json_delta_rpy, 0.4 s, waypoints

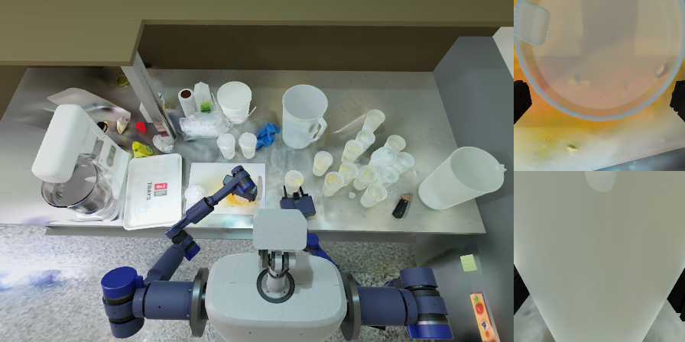R 505 -112 45, 98 17 -9, 17 -98 0, 67. L 459 131 30, 0 0 -100, -37 -93 0, 81. Camera -3 37 1286, 43 2 -90, 2 -100 -1

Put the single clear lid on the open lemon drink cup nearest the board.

{"right": {"rotation": {"roll": 0.0, "pitch": 0.0, "yaw": 0.1}, "grip": 0.78}, "left": {"position": {"x": 5.4, "y": -1.4, "z": -0.1}, "rotation": {"roll": -0.1, "pitch": -0.1, "yaw": -0.7}, "grip": 1.00}}
